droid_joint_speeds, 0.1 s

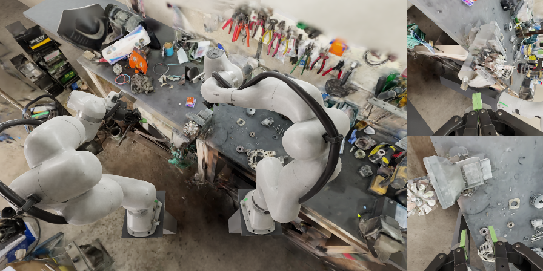R joints 99 -15 -68 -124 -16 116 -3, 452 -78 281, -3 -4 -100, 68 -73 1, 37. L joints -12 -22 34 -151 -37 117 33, 386 289 257, 10 -71 -70, 10 -69 72, 0. Camera -198 -9 1207, 46 -1 -89, -2 -100 0

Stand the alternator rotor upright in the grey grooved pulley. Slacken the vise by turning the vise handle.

[0.00, 0.05, 0.23, -0.07, 0.12, 0.15, 0.53, 0.58, -0.09, 0.18, 0.36, -0.27, -0.54, -0.10, 0.58, 1.00]
